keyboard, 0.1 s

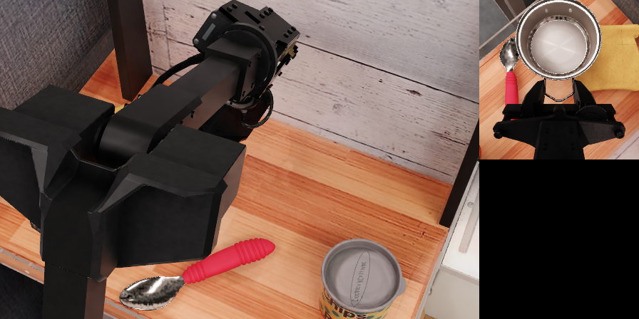R -50 555 381, -45 88 -18, -39 0 92, 37. Camera 620, 0 82 57, 100 0 0

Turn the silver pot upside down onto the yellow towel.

> a1 r13 w2 i4 q1 l1 x37
